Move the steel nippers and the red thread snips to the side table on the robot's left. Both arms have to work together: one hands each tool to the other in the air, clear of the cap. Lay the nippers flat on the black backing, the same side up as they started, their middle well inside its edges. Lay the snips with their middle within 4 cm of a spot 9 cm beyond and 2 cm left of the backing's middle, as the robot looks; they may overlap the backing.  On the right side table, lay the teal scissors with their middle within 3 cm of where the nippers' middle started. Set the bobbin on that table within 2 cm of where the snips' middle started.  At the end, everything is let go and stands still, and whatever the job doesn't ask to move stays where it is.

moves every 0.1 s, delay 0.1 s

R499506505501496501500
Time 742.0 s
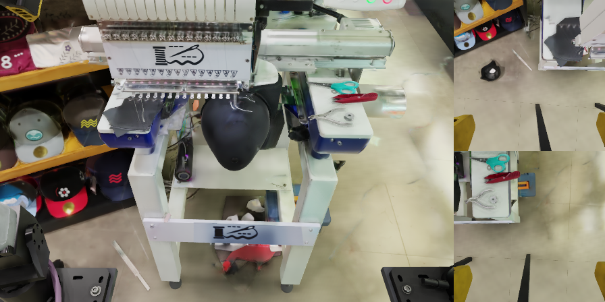C547 R596556366499590543600501500094 L417555365499589545600501502094

R498512510501491501500
R495523520503482502491
R493530529505475503491
R492536538507469505489
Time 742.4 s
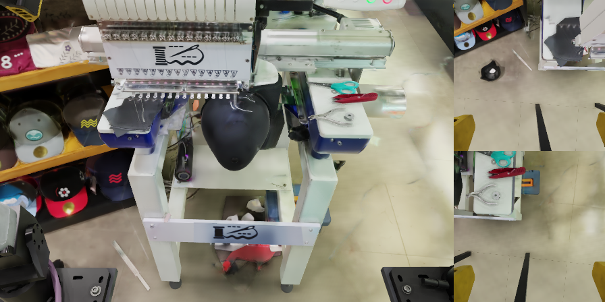C547 R595561368494591541600503509088 L417555365499589545600501502094

R490538544509465505493
R489537546511463506490
R488536546512461506493
R488536544512461506490
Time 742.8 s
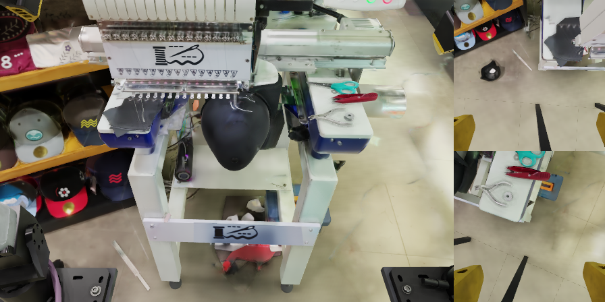C547 R593576378476590537592508538075 L417555365499589545600501502094

R488537543512461506493
R487537540512461507490
R487535540512461507493
R488532541513461508489
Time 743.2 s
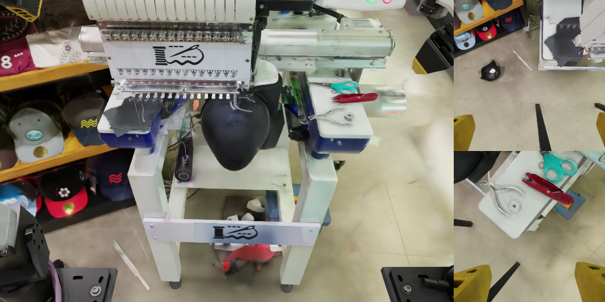C547 R591592390458586528571512569062 L417555365499589545600501502094

R488531540513462508493
R486533536512461509490
R484534531510461509493
R483533526507462509490
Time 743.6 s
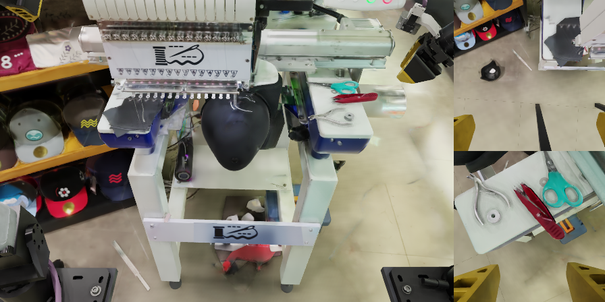C547 R591605405446582520542506591049 L417555365499589545600501502094

R481532521505464509494
R482524511502471509495
R484516501500477509500
R486507492497485508500
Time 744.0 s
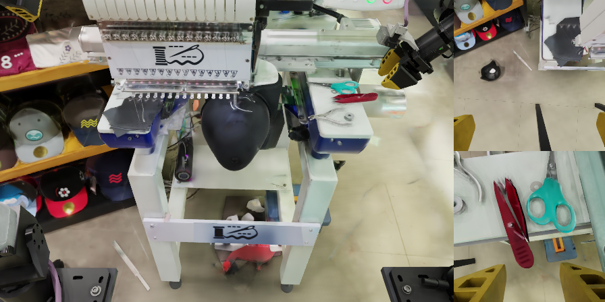C547 R589618416440579507510499599040 L417555365499589545600501502094

R488501491496490508500
R489498489495494507500
R489498489495496507500
R490499488494498507500
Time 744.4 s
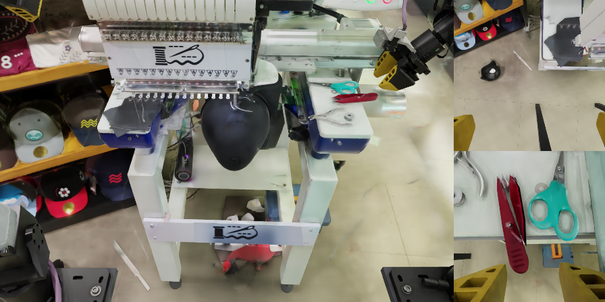C547 R588619417438578502500497600040 L417555365499589545600501502094

R490500490495499506500
R491500491495499506500
R491500492495499506500
R492501493495500505500
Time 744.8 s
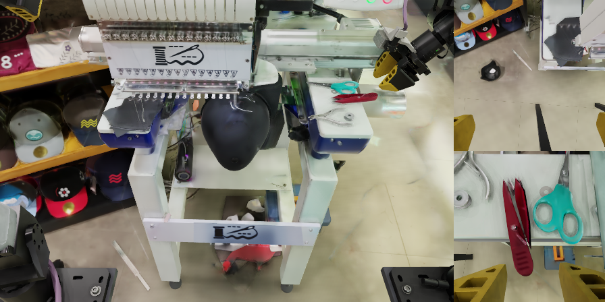C547 R587618416437577500499498600040 L417555365499589545600501502094

R494501495496500503500
R497500497
hold
hold
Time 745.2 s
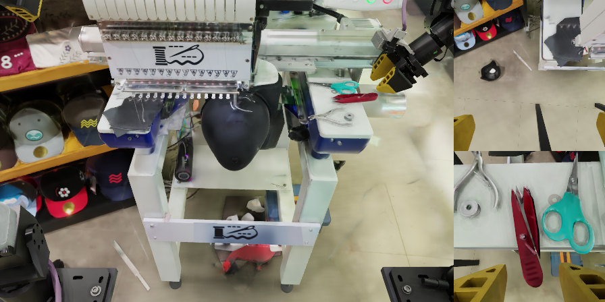C547 R585619414434575497498502600040 L417555365499589545600501502094

hold
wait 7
R497508500
R492516499501499500500
R491519499
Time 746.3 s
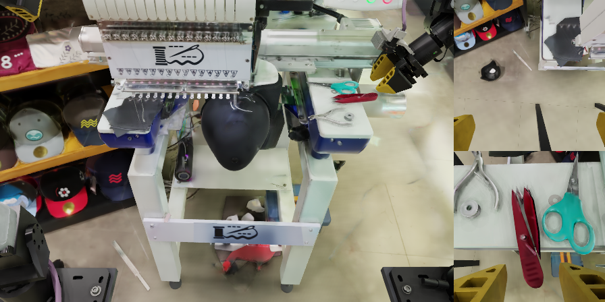C547 R585620414434575497498503600039 L417555365499589545600501502094

R492514502
R495506506504500499500
R497505505504500499500
R498505503
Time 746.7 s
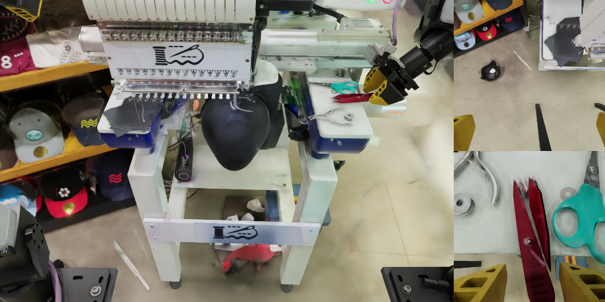C547 R583627413433574495496504600039 L417555365499589545600501502094

R497507502
R497503502
R498499503
R498497502501501500483
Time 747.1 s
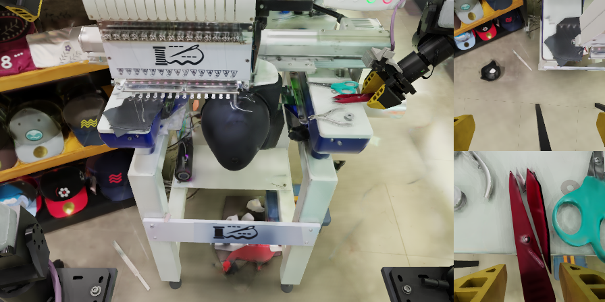C547 R583630413434575496496503600039 L417555365499589545600501502094

R498496501501501500483
R498496501501501500491
R498496501
R498495501
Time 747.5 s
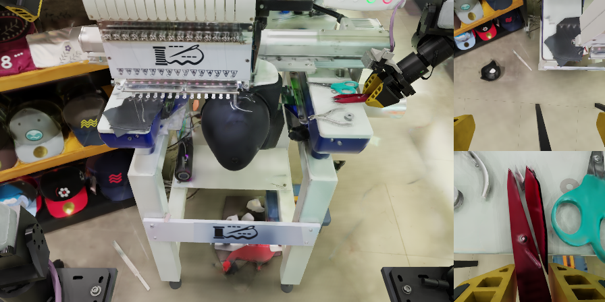C547 R583630413434575496497503600023 L417555365499589545600501502094

R498493501
R499492502501500500493
R500491502502500500493
R500491502502500500494
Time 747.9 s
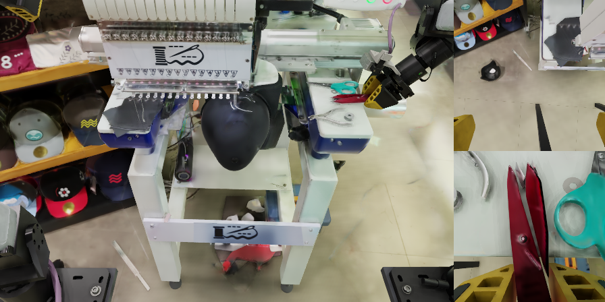C547 R582631413434575495497503600022 L417555365499589545600501502094

R500492502502500500505
R500494501
R500499500500500500490
hold
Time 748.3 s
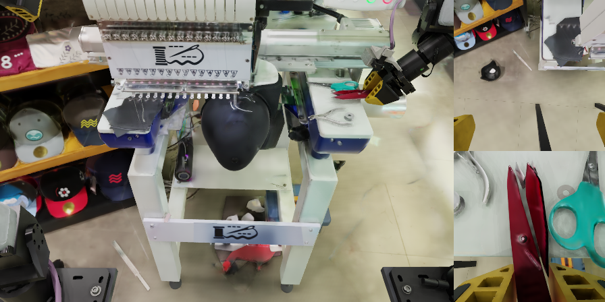C547 R582628414434575497497501600022 L417555365499589545600501502094

R500502499
R500502499
R500502499
R500502499
R500502499
R501489499 L505506498502504499500
R503476499 L510511497503508498500
R503463497 L519521493506516497500
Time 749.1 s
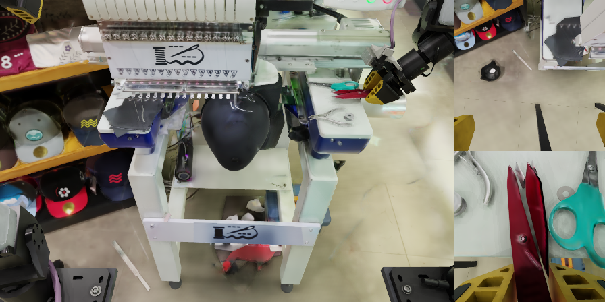C547 R582627414434575497497501600022 L418557365499590544600500501094

R502457493 L526522492511523496500
R488464472 L532525491514529495500
R475470454 L535525494517532494500
R464478441500498500490 L536525497518534493500
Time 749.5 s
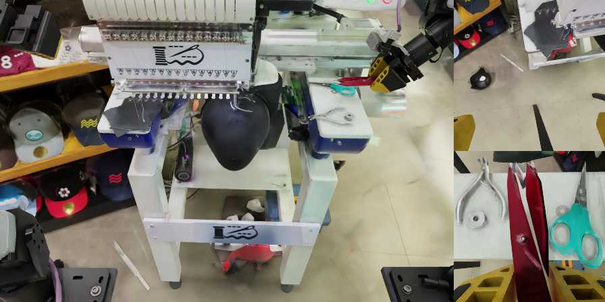C547 R581617409433574495497504600022 L425568359512588546598496481094

R459483446505498499490 L536526498518534493500
R458491450507498499490 L538523498519535492500
R459496450506500499490 L539522497519535492500
R457496453506501500490 L540519496519535492500
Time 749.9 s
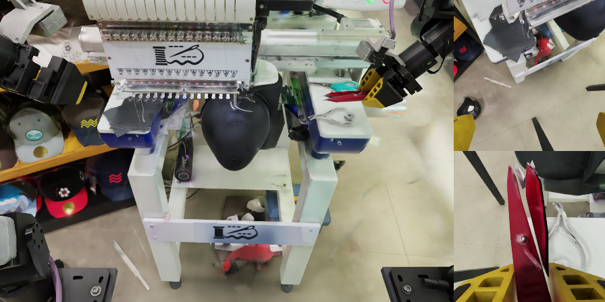C547 R567610385434574490493507600022 L435581356533581548587493452094

R453495456506501500490 L541517495520535492500
R447495461506501500490 L547518492518536491488
R442496464505501501490 L554521489515537490488
R438497469503503501490 L559520487513537489480
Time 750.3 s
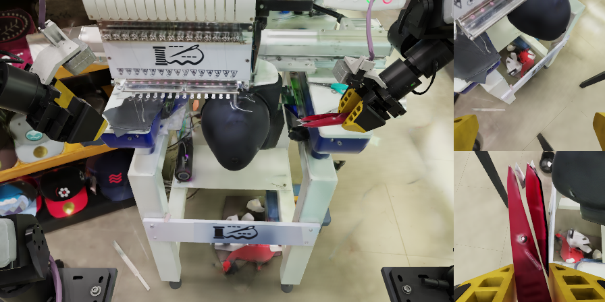C547 R550607365435576490489504599022 L446592353553573543567494426086

R435498474502504501490 L561520487511535488486
R432498479502505501490 L561518488509534487479
R432498482502506501490 L561516488509533487486
R438499488503507500490 L555512491508529487483
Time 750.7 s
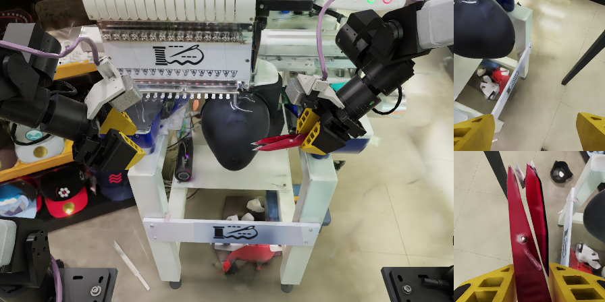C547 R528606350436575485483505598022 L465602347572566522535494406059

R444499492504508500490 L549508492508525488490
R460500502504509500490 L536502496507518489492
R473500508505509501490 L526498497506513491500
R486501514505508501490 L515495498504508492500
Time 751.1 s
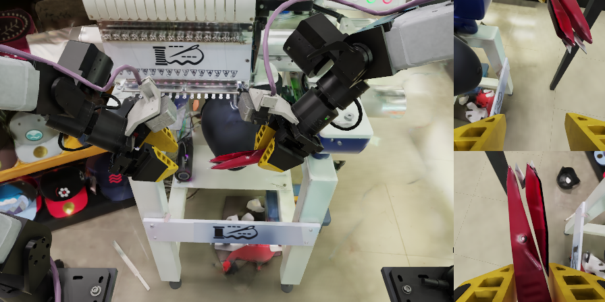C547 R511605341436575484483506598022 L478607345580560507511496401045

R492502516505507501490 L509495497502505494500
R495503515505505501490 L506496495501504495500
R495503513505503501490 L505497494500503496500
R496503512505502500490 L504497493499503496500
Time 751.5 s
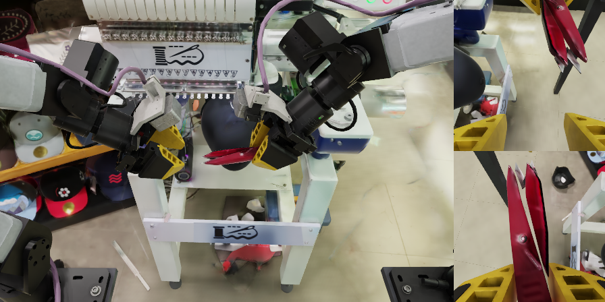C547 R510605342436575487488506599021 L480607346581558507508500400044

R496503511505502500490 L504497493498503496500
R496503510505502500490 L503497495499503497500
R497503507504501501490 L502498496499502498500
R498502504 L501499497
